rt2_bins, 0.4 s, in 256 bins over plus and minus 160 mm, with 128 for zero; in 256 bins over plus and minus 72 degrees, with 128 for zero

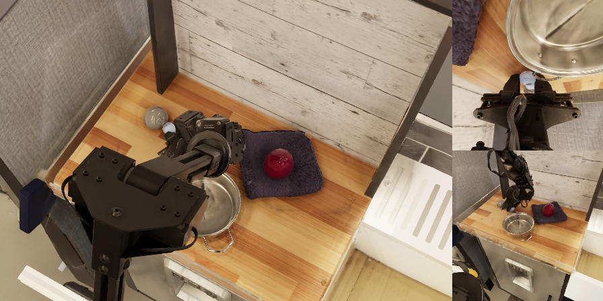R 335 105 20, 25 59 -76, -91 40 1, 21. Camera -11 -151 832, 39 21 -90, 47 -88 0

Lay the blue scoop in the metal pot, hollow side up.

0 126 129 134 128 128 128 255
